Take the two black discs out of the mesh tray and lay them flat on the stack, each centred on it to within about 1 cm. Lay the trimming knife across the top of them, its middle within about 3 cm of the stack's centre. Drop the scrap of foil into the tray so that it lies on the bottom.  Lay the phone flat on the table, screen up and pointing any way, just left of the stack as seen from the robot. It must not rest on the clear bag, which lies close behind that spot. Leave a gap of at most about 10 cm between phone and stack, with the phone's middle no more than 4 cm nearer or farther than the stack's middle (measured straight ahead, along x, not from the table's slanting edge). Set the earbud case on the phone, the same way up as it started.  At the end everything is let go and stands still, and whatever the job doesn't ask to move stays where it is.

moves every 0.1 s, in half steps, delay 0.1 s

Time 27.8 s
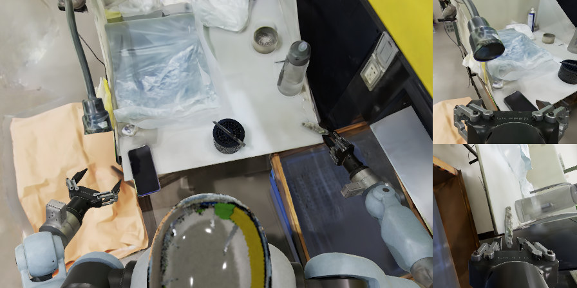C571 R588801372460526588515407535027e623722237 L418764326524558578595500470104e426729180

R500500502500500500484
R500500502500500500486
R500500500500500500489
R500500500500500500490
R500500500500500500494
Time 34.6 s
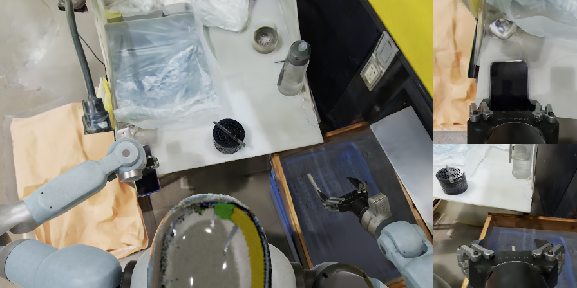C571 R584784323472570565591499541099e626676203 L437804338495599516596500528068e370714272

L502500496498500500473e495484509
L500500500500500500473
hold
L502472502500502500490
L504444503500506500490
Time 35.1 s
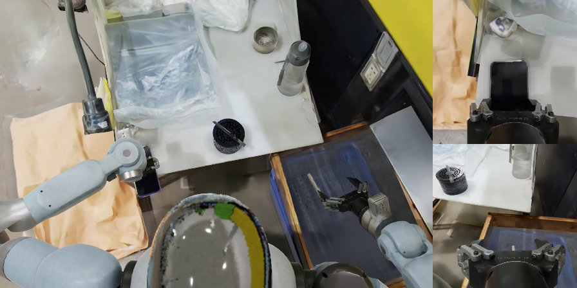C571 R584784323472570565591499541099e626676203 L437803336495599514596501528068e369711274

L521448522504530500490
L532470532504552500490
L540490531500558498490e504480536
L538496534500556500490e507478541
L532498534502556502490
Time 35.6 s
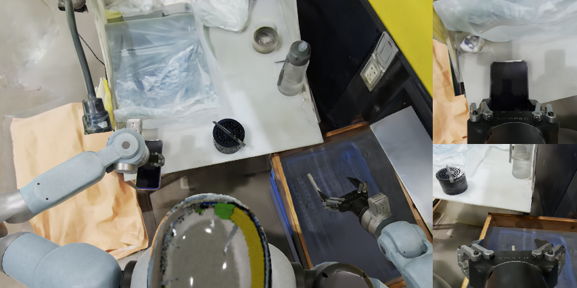C571 R584784323472570565591499541099e626676203 L445796342502599516599500486068e370703282

L536500532500558500490
L524498535500562504490e538306626
L519496542503566506490e559316618
L514494545503568506490e573342602
L508494545503562508490e574388576
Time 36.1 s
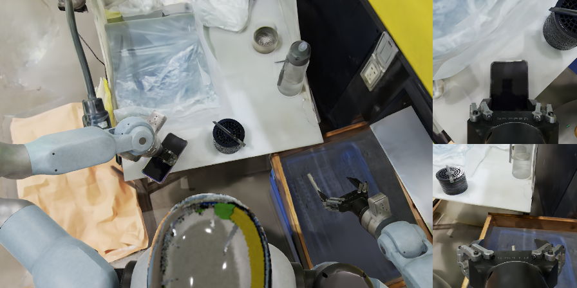C571 R584784323472570565591499541099e626676203 L457797348513598512577497437068e378677303

L515498540503558506490
L526500535502556502490
L526504531500548502490
L526508531500544502490e570460544
L517518522502530500490e565466540
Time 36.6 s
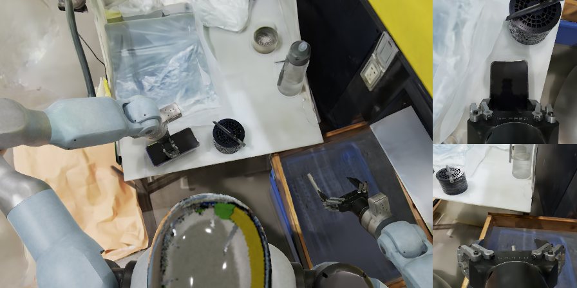C571 R584784323472570565591499541099e626676203 L464798356516599505538498407068e392663316

L502526518502518502490
L495532507500508502490
L500528504
L500520500e534486518
L502510500e540474517
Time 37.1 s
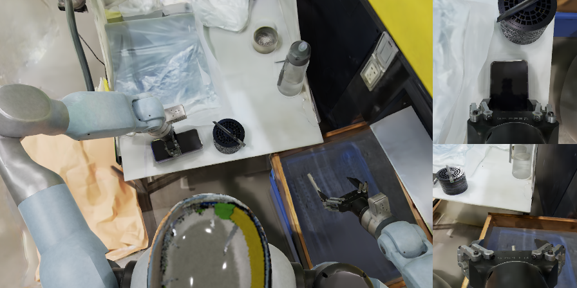C571 R584784323472570565591499541099e626676203 L465804357517598505531499405068e401661321

L497500504500500502520
L494500503500500502520
L498500502500500500517
L500500500500500500505e515490504
Le515490504
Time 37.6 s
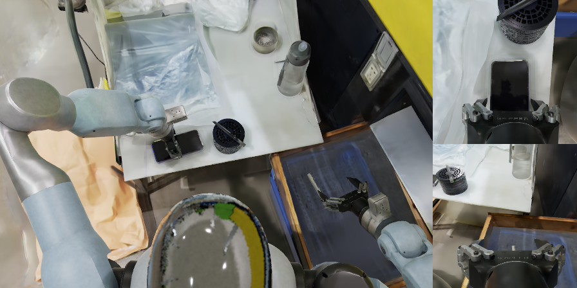C571 R584784323472570565591499541099e626676203 L465804358516599505531499405086e405658323

hold
hold
hold
hold
L500474500
L498446498
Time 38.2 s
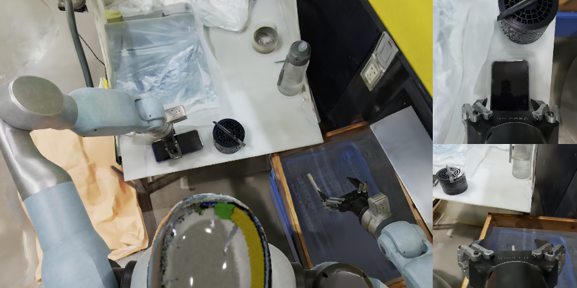C571 R584784323472570565591499541099e626676203 L464802358516599505530500405086e405655322

L484436504510480497500
L472444503517462492500e442460453
L467470494519454490496e438484455
L467492494521452491500
L464506488521452491494
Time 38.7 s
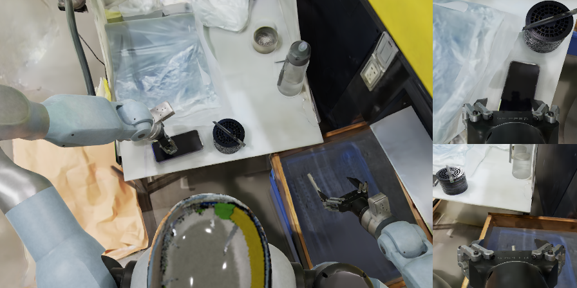C571 R584784323472570565591499541099e626676203 L457791361516595526560512421084e394651313

L470508488521452489500
L472506489521452487495
L471506491519452488500
L469508492519450490495e463564478
L469506494521450489500e470570484
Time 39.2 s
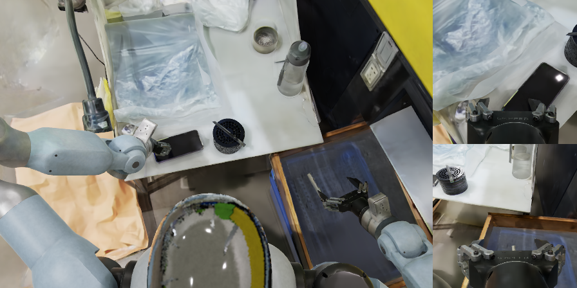C571 R584784323472570565591499541099e626676203 L447792362506585552590518460077e383662307

L472510489521452487495
L471510491521452489500
L469510494521452489495
L471508495521452489500e507570507
L469508496521452489495e509574505
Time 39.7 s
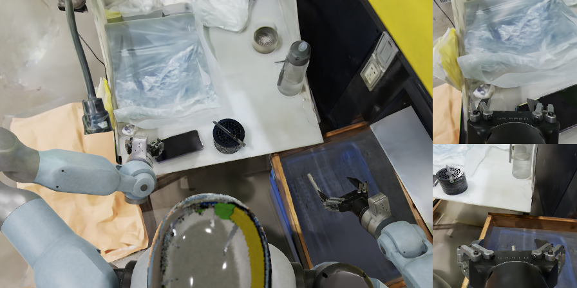C571 R584784323472570565591499541099e626676203 L437792362485573567599513508070e381678307

L469510498521452489500
L473510497517458492500
L480508500515464492500e507562495
L484506502511474495500e496560480
L483510496507478495500
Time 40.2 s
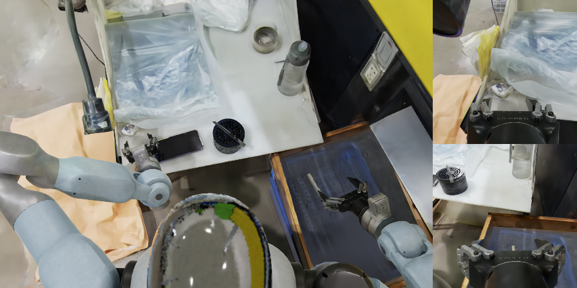C571 R584784323472570565591499541099e626676203 L431794362466563569590502543067e384692308

L492504499506488497500
Le497514492
Le495510491
hold
hold
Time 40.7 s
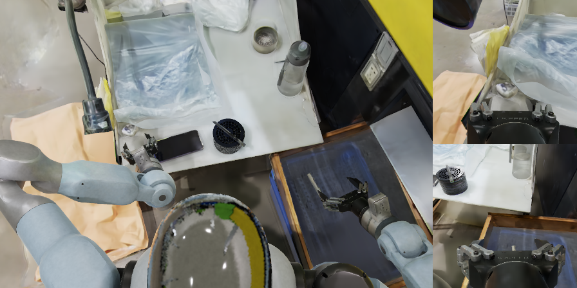C571 R584784323472570565591499541099e626676203 L430794362463562569588500548067e383698305

hold
L488518518
L476536535
L465542547e484534468
L465542547e483542462
L470532534
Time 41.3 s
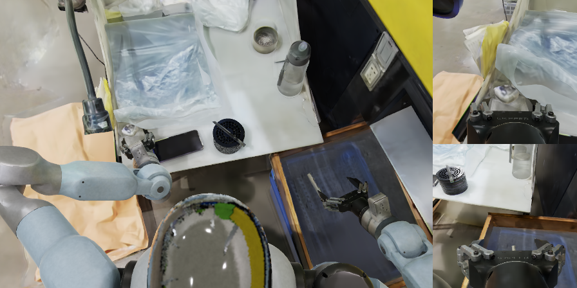C571 R584784323472570565591499541099e626676203 L425802371463562569588499547067e382701303

L481518525
L492504521
L494504515e492518483
L495504507500500500494e491520477
L500500500500500500494
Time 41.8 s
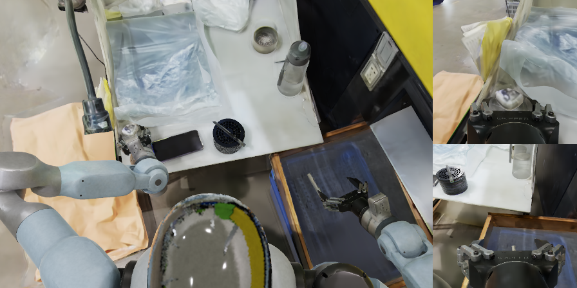C571 R584784323472570565591499541099e626676203 L423803374463562569588500547065e381704300

L500500500500500500488
L504510500500502500488
L502510500500502500488
L502510496498500500488
L503510494498500500494e505494511
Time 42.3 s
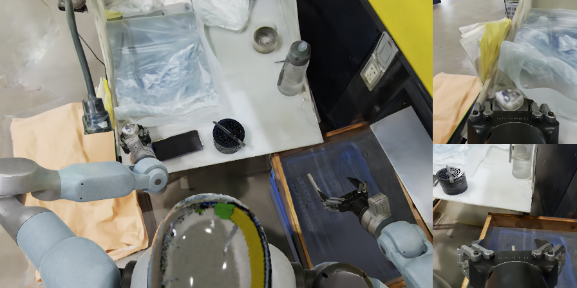C571 R584784323472570565591499541099e626676203 L423803375463561570588499547055e381706298

L503510492498500500494e505494511
L503510494496502500494
L503510494496502500504
L503510494
L503510492
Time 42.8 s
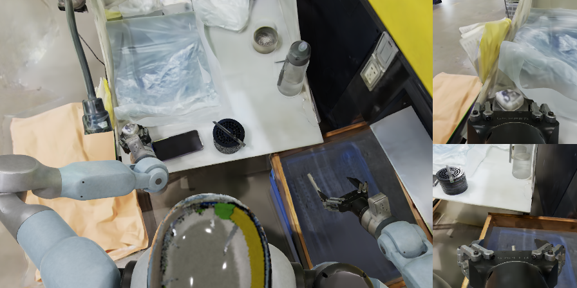C571 R584784323472570565591499541099e626676203 L423803375462561569588500548055e381705299

L503510492
L503510494
L503510494
L503510492
L503510492e497510490
L503510494e497510490
L503510492
L503510492
L503510492
L503510494
L503510494
L503510492
L503510492
L503510494
L503510492
L503510492
L511500478
L520492465
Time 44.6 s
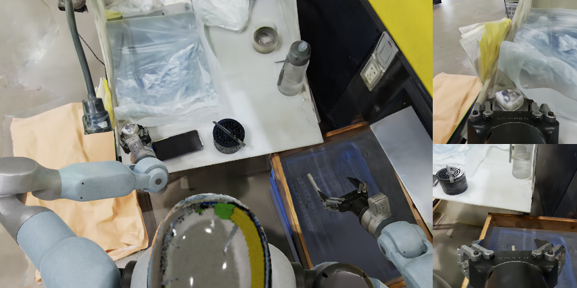C571 R584784323472570565591499541099e626676203 L423803373462561569588500548055e380706298

L533474460498506498500
L542458463500510498500e483506474
L577464468500530498500e482514468
L609484467498546496500
L619490465498550498500
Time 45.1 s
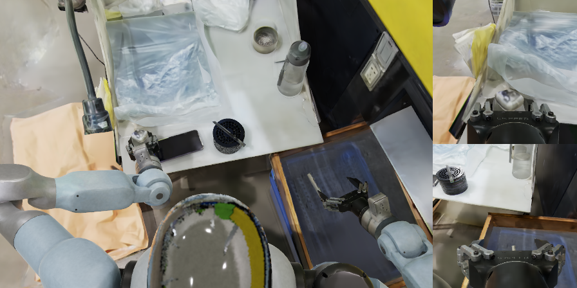C571 R584784323472570565591499541099e626676203 L439796365477562575596500529055e378707294

L619490467498550498500
L606492475500546498500e496510486
L590492479500540498500e494512485
L554512481498522498500
L531520492500512500500
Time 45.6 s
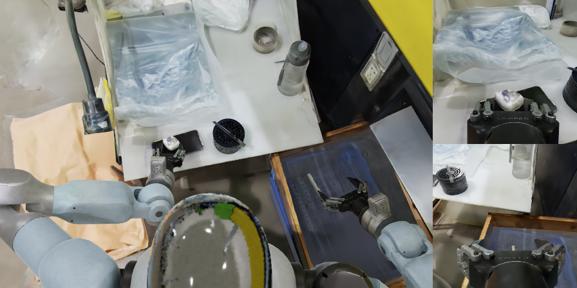C571 R584784323472570565591499541099e626676203 L462795359506563578600499493055e378708293

L513528494500506500500
L504528498
L502518498
L502510498
L502506498500502500519
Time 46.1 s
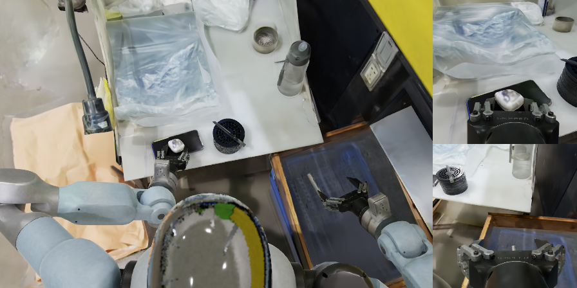C571 R584784323472570565591499541099e626676203 L464800359507562578600499491055e379710293

L502504496498502500519
L500504496498500500514
L500504498e499506492
hold
hold
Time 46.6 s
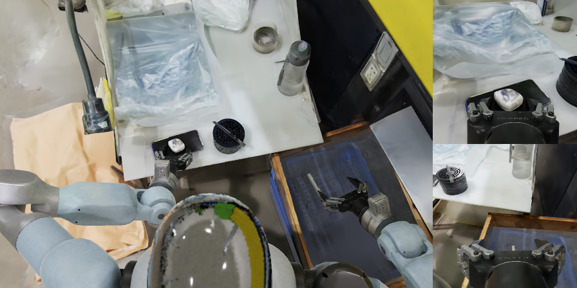C571 R584784323472570565591499541099e626676203 L464800359508563578600499491073e378710293

hold
hold
L497472490
L496442482
L468420466506516497512
L435418449511530495512
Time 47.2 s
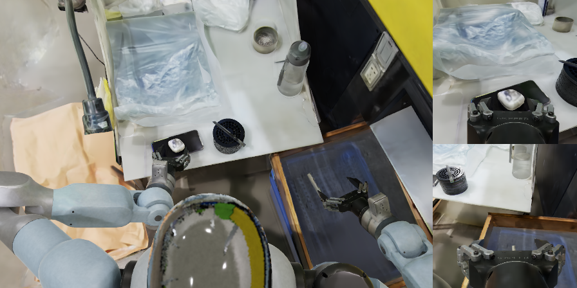C571 R584784323472570565591499541099e626676203 L462791355512562578599499485076e373703285

L406446441510530499519e405388336
L417458446508530497513e436396339
L431474460506522499512
L449480476506514499507
L480490488504508500500
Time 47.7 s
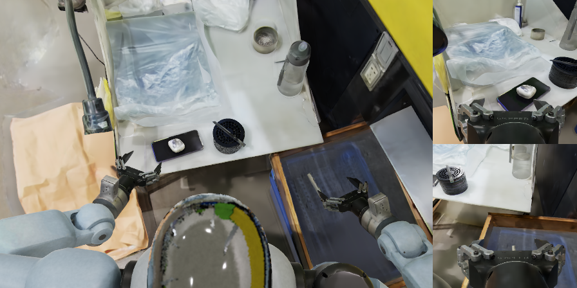C571 R584784323472570565591499541099e626676203 L443782343532556576593498462098e358682256

L490496501
L504496503
L504496503
L504496503
L502496504
L502496502
L502496502
hold
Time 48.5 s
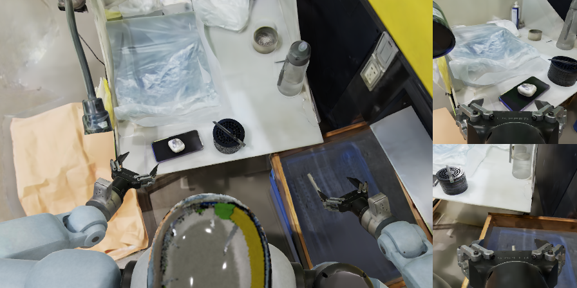C571 R584784323472570565591499541099e626676203 L442781343532556576592500462100e357679253

hold
hold
hold
hold
hold
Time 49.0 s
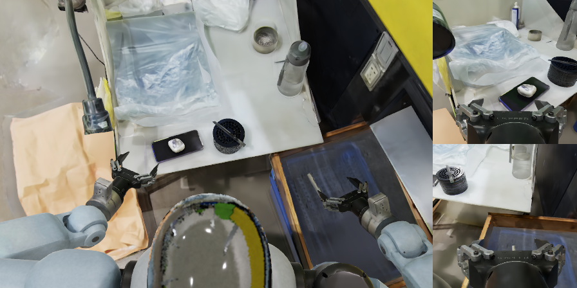C571 R584784323472570565591499541099e626676203 L442781343532556577592499462100e357679253

hold
hold
hold
hold
hold
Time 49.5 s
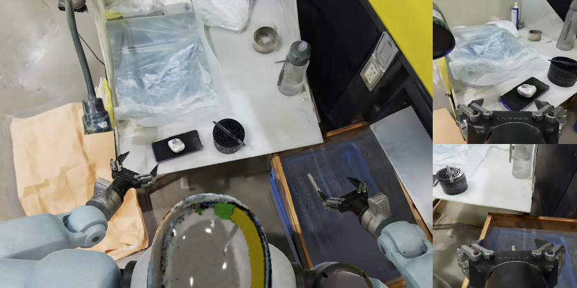C571 R584784323472570565591499541099e626676203 L442781343532556577592499462100e357679253

done
